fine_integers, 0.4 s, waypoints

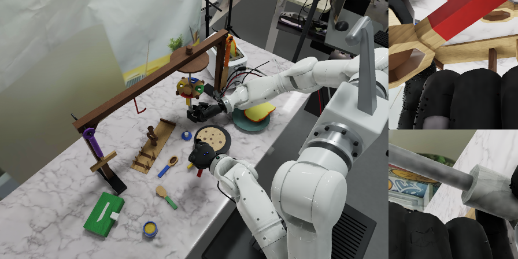R 577 -104 50, 87 11 -48, 5 -99 -13, 20, tips 22 -138 206, 32 -152 190, 12 -122 113, 25 -126 115, 25 -115 98. L 347 91 139, 13 -61 -78, 96 27 -5, 28, tips -14 147 191, -3 174 194, -8 130 109, -4 126 98, 9 126 85. Camera 41 551 1052, 36 -46 -81, -79 -61 0
57662,-10358,5037,-25866,322,-15193,2012,2183,-13809,20586,3166,-15175,18995,1240,-12165,11264,2525,-12580,11477,2506,-11478,9779,34680,9062,13911,15344,20627,-5965,2777,-1412,14663,19124,-330,17446,19440,-849,13014,10904,-386,12625,9757,860,12582,8518

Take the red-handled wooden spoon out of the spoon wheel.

57657,-10369,5054,-25859,313,-15200,0,2114,-13843,20600,3151,-15232,19042,1233,-12167,11259,2520,-12580,11471,2505,-11479,9778,32919,12213,9689,15961,22122,-4340,0,-1432,14666,19128,-337,17459,19446,-850,13014,10902,-386,12625,9757,860,12582,8519
